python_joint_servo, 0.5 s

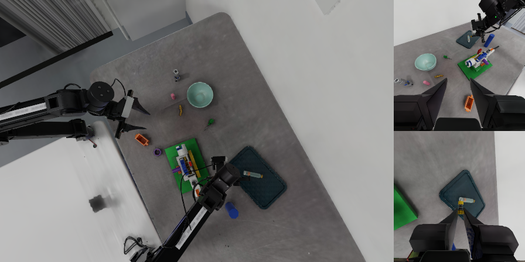R joints 20 120 104 -44 15 -50, 508 -167 118, 51 -12 -85, 78 -36 52, 11. L joints -11 63 60 -40 26 16, 299 172 235, 55 -53 -65, -64 -76 7, 50. Camera 413 -17 936, 5 10 -99, 88 -47 0
right.servo_j([0.351, 2.092, 1.814, -0.775, 0.254, -0.870])
right.gripper.move(0.011)
left.servo_j([-0.196, 1.102, 1.051, -0.695, 0.451, 0.277])
left.gripper.move(0.050)

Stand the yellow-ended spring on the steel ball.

right.servo_j([0.465, 2.008, 1.805, -0.958, 0.410, -1.125])
right.gripper.move(0.000)
left.servo_j([-0.197, 1.096, 1.044, -0.695, 0.457, 0.286])
